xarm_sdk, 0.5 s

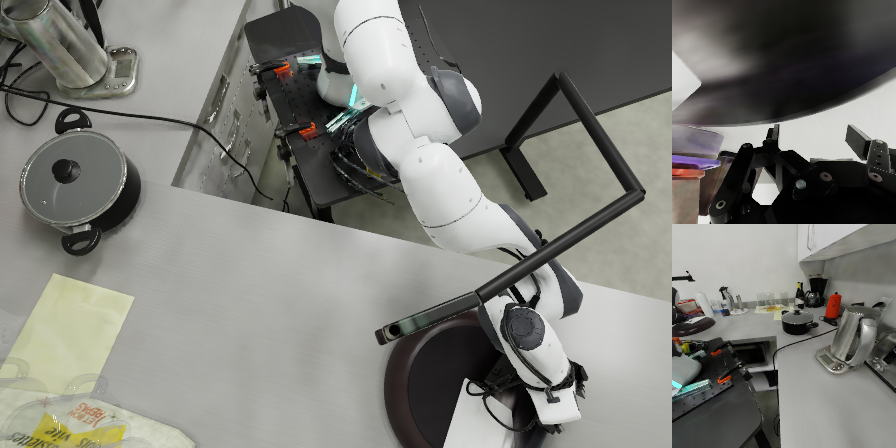R 895 123 45, 61 31 -73, -45 89 1, 81. Camera 639 -290 1005, -30 13 -95, 38 92 0
arm.set_servo_cartesian([895.3, 123.3, 45.2, 179.4, 43.0, -153.6])
arm.set_gripper_position(781)

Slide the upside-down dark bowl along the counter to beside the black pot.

arm.set_servo_cartesian([898.9, 124.6, 36.5, 179.5, 42.5, -154.3])
arm.set_gripper_position(787)
